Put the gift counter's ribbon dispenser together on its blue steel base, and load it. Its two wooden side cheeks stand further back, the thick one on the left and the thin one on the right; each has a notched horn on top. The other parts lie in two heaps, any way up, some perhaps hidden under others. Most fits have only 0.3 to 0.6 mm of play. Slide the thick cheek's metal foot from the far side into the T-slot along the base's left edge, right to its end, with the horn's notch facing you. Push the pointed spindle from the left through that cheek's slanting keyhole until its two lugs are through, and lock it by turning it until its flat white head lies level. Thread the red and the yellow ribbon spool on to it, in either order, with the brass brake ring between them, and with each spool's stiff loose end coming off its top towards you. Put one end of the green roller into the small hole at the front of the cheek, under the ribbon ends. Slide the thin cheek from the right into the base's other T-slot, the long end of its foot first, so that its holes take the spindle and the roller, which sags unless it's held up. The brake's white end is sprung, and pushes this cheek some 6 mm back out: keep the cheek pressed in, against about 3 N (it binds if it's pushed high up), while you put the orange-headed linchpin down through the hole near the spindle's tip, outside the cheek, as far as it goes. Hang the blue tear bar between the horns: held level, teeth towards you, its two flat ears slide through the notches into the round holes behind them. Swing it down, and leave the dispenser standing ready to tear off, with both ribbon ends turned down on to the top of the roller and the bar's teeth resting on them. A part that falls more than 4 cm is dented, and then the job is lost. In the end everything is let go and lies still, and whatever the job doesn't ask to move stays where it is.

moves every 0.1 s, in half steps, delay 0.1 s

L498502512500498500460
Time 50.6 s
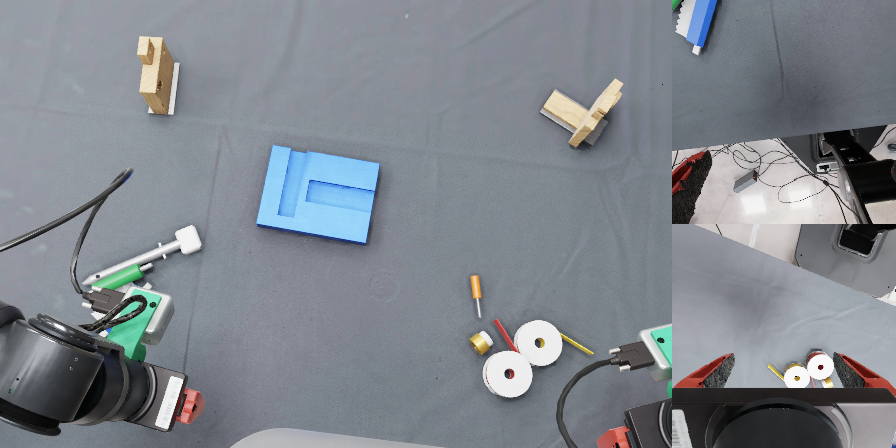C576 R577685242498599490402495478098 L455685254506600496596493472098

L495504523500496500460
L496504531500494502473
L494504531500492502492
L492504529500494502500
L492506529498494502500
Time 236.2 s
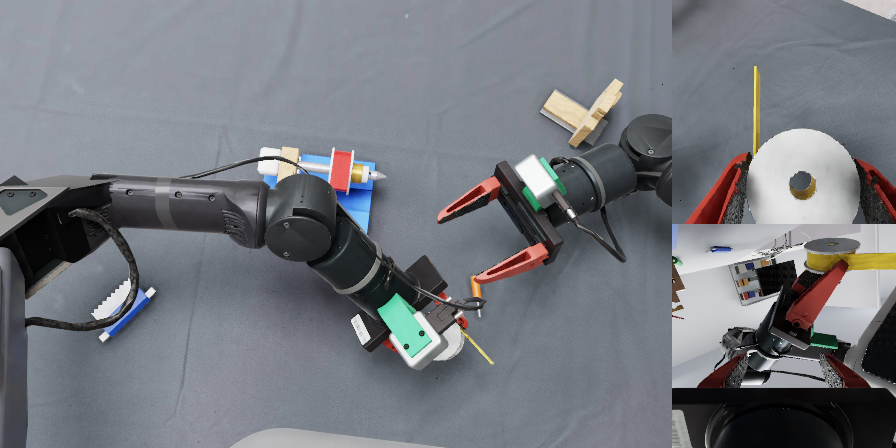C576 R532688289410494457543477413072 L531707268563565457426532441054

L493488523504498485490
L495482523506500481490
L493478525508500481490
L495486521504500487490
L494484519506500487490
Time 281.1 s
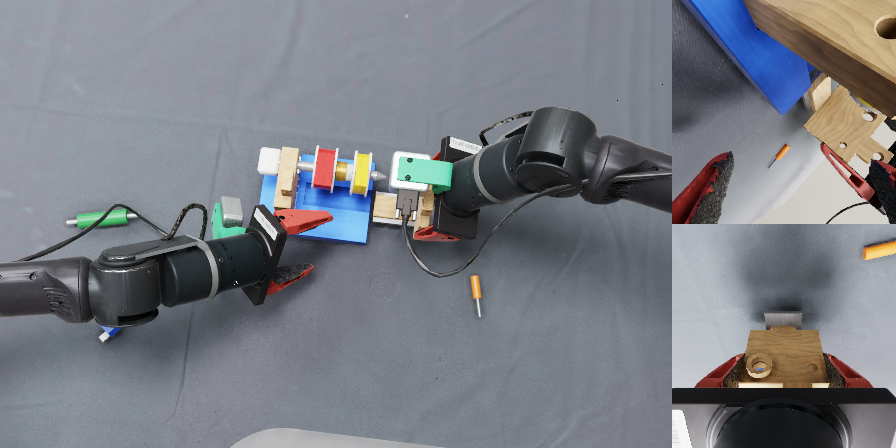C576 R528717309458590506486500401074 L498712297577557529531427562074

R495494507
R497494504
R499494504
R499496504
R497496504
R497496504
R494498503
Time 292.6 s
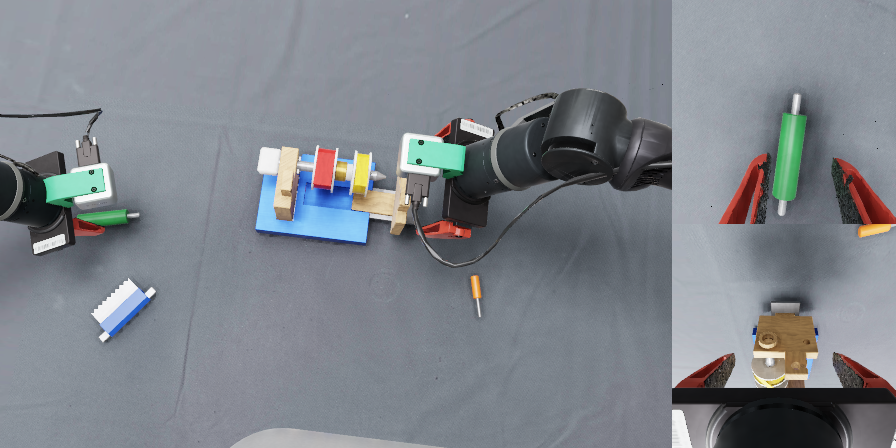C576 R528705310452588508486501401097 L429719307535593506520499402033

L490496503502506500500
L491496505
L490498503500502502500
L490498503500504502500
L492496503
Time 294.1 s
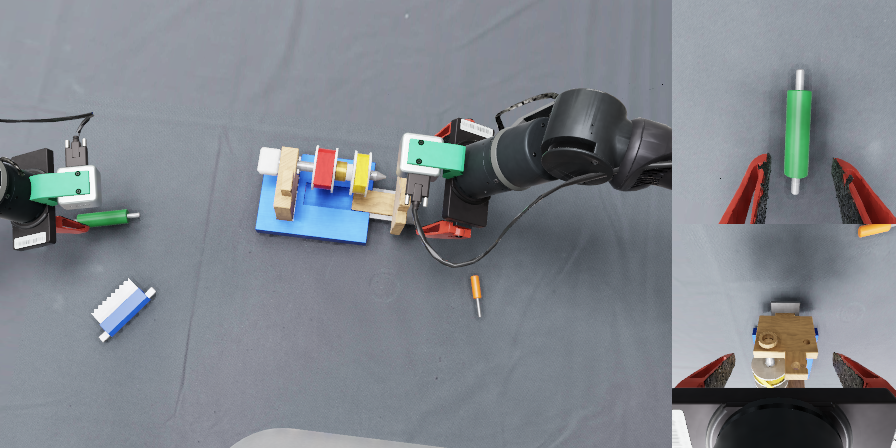C576 R528705310452588508486501401097 L425719308535594503511500401033

hold
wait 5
L504512499
L508524501502502502500
L508532499
L514536496
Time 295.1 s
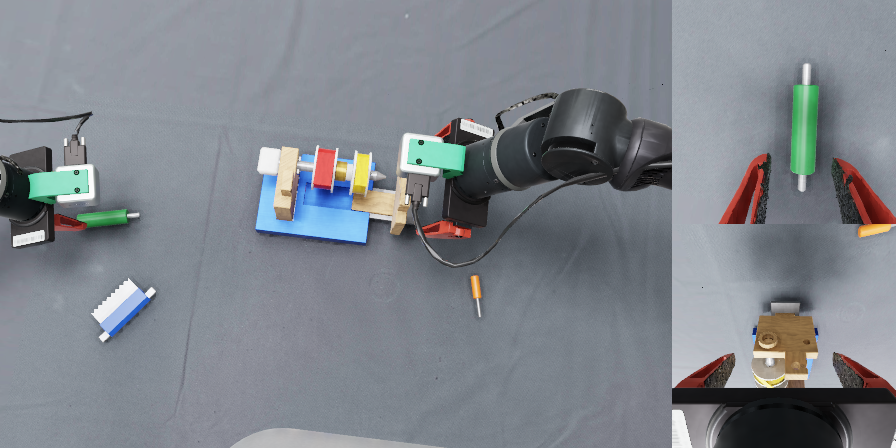C576 R528705310452588508486501401097 L424720309534594505510501401033

L512532496
L512528496
L512528496
L510528497
L508526497
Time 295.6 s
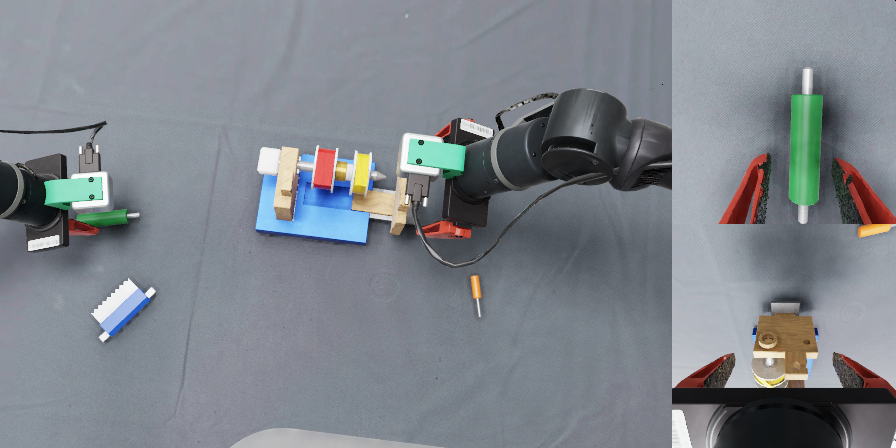C576 R528705310452588508486501401097 L426726309534594504509501400033

L506516497
L506508497
L504506497
L504504497
L504504497500500500467
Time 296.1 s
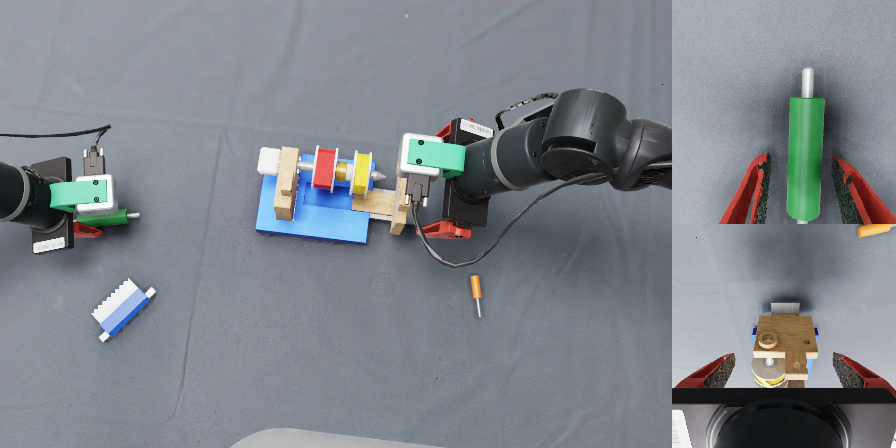C576 R528705310452588508486501401097 L426728309534594504510501400033

L504504499500500500467
L504504499500500498482
L504504497500500498484
L502504498500500500484
L502502498498500500484
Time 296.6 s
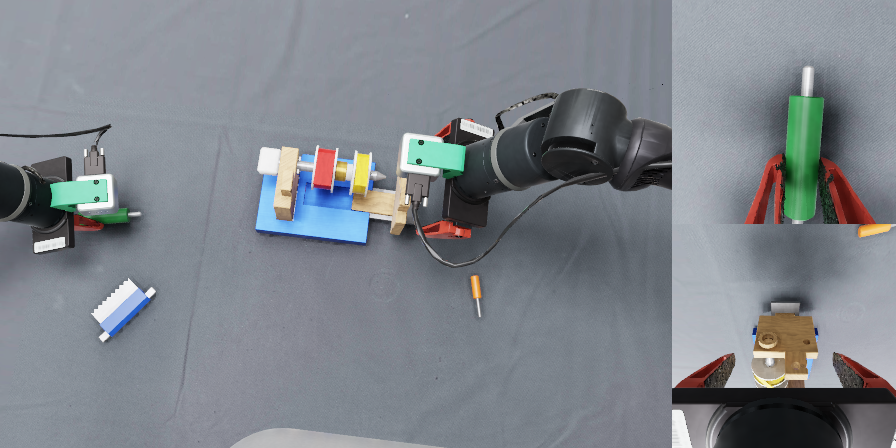C576 R528705310452588508486501401097 L426728309534594505510501401017

L502502498
L504502497
L502490498
L502478498
L498468498
L496460503
L493456507
L489462508
L489474508
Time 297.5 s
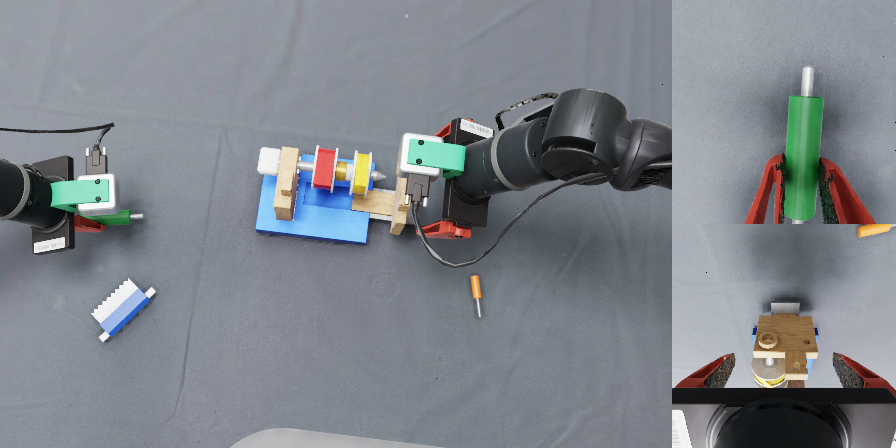C576 R528705310452588508486501401097 L428724308534594503508500400017

L491482507
L493486505
L493488505
L492488503
L492488503
L494490503
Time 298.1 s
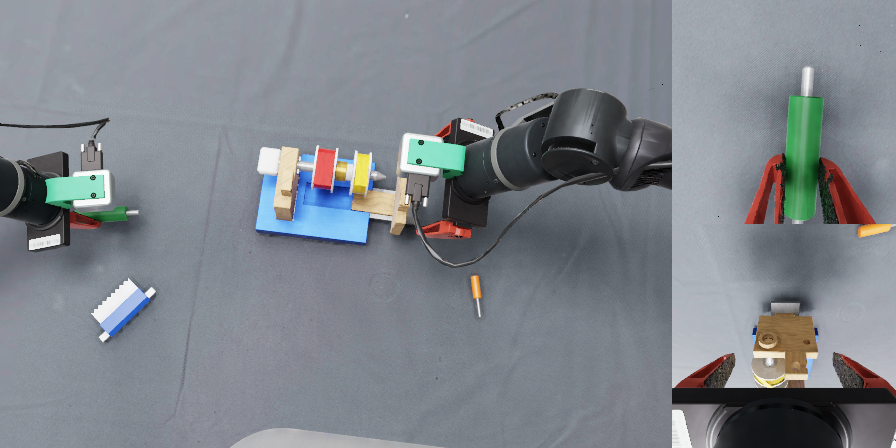C576 R528705310452588508486501401097 L427722308534594503509500400017

L498496502
hold
hold
hold
R504508497497498508460 L504488499506506503490
R508514497496496517460 L506476499513512506490
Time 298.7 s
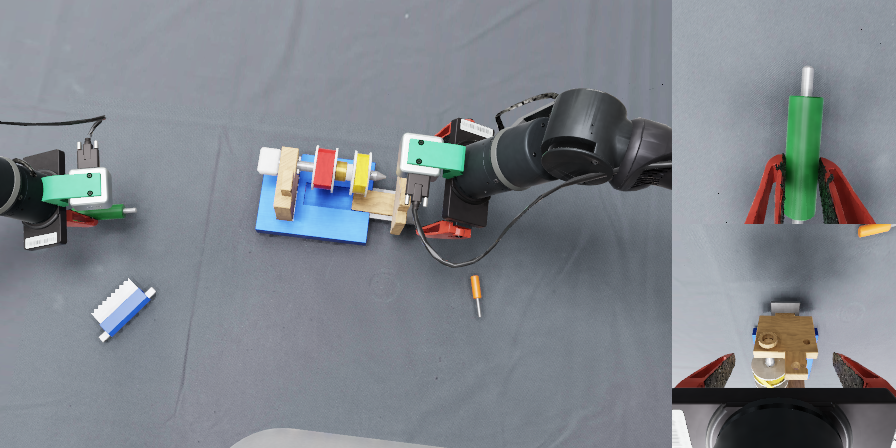C576 R528705310451587508487501401090 L427721308534594504509501400017

R516522500495498521460 L508470501517514508490
R516524498496500517460 L502476502513510506490
R516520498498502516460 L510482501511512507490
R514518496498500518464 L518486500513514506490
R518522498499502520480 L528486498513516506490
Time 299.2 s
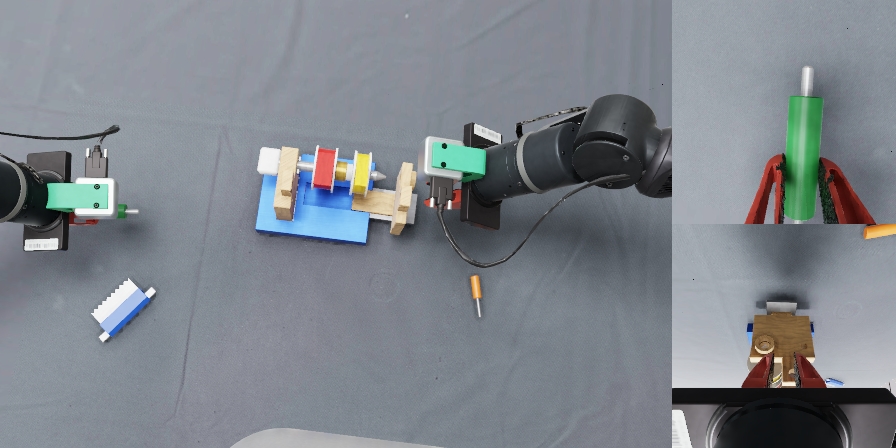C576 R529708310438578504491498400012 L429716308529595511498512401017

R514520500498502516500 L524490499511512505490
R512518498500504514500 L526496499511512505490
R508514499504504516500 L530500496511512505490
R510518497502504516500 L535502491511514505490
R510520497502504516500 L537504489511516505490
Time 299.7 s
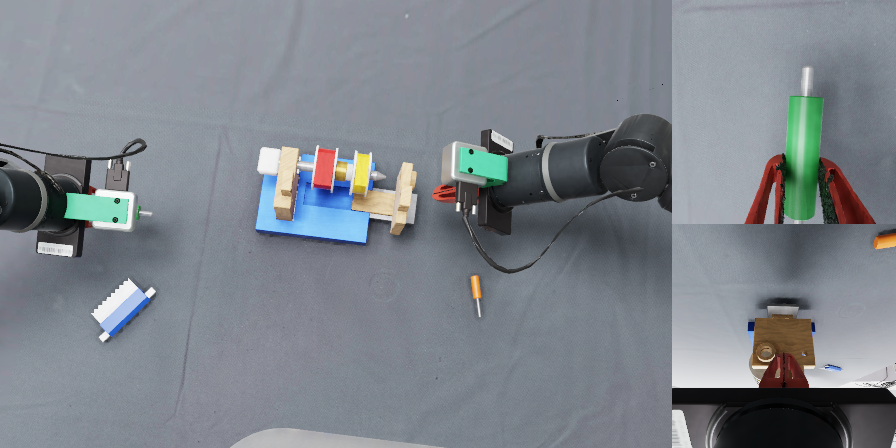C576 R532710310427568506490499400000 L434713308526595518488522403017

R508516499502504512500 L529508490506512503490
R502518498499504508500 L529508490506510503490
R494520501501504506500 L531506492508510503490
R490522499503504506500 L539504489508514501490
R488522498503504506500 L539504491508514503490
